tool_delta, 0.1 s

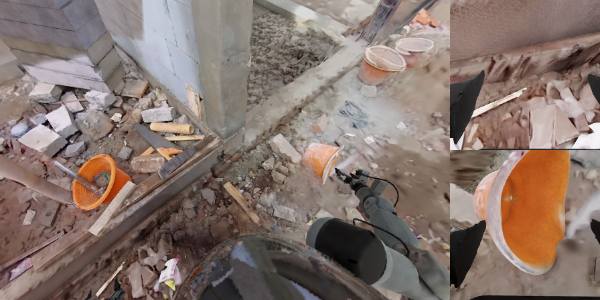R 631 1030 511, -1 53 85, 94 30 -18, 92. L -458 955 -3, -38 57 72, 89 1 46, 92. Camera 1235, 0 85 53, 100 0 0

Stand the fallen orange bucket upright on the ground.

R499502500500500500500
